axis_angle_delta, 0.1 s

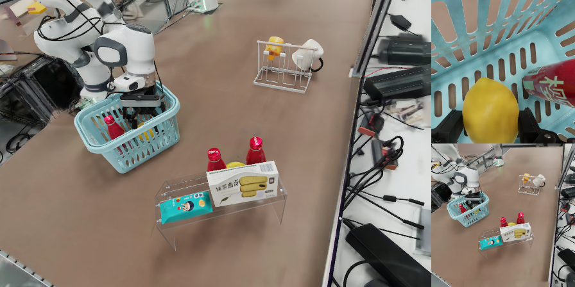R 305 -138 61, -7 -30 -95, -84 -49 22, 59. Camera 876 -620 727, -33 57 -75, 91 39 -11

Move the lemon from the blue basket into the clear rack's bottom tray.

position: -0.5 -0.7 6.2; rotation: -0.70 0.37 0.61 1.6; gripper: 1.9
